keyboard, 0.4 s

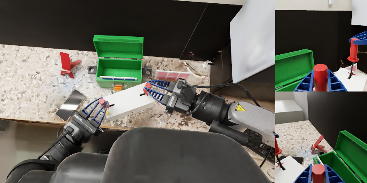R 39 592 177, -88 22 42, 43 0 90, 18. L -120 609 124, 60 -10 79, 80 -1 -60, 19. Camera 914, 0 97 26, 100 0 0

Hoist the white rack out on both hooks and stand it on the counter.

R> d10 f19 s3 e1 x18 L> d9 f19 s1 x19
